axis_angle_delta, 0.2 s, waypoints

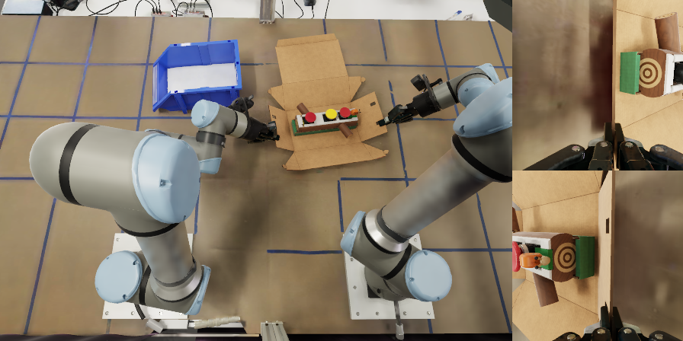R 501 -405 60, -12 70 -71, 12 -70 -71, 5. L 441 -24 62, 10 -69 -72, 11 -71 70, 4. Camera 28 52 959, 31 -1 -95, 0 -100 1

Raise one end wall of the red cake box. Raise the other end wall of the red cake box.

right position: -0.4 1.9 2.0; rotation: -0.99 -0.16 0.00 10.6; gripper: 0.0
left position: 0.3 -1.8 1.9; rotation: 0.99 0.16 0.00 10.6; gripper: 0.0
